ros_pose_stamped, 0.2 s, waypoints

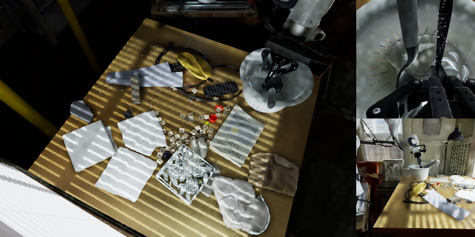R 631 175 158, 22 -16 -96, -55 -83 1, 7. Camera 1143 -170 834, -45 1 -89, 1 100 0
pose: {position: {x: 0.6311, y: 0.1755, z: 0.1578}, orientation: {x: 0.948, y: -0.286, z: 0.131, w: 0.045}}
gripper: {position: 0.0066}

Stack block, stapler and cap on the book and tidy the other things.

pose: {position: {x: 0.6206, y: 0.1827, z: 0.1261}, orientation: {x: 0.953, y: -0.271, z: 0.133, w: 0.037}}
gripper: {position: 0.0000}
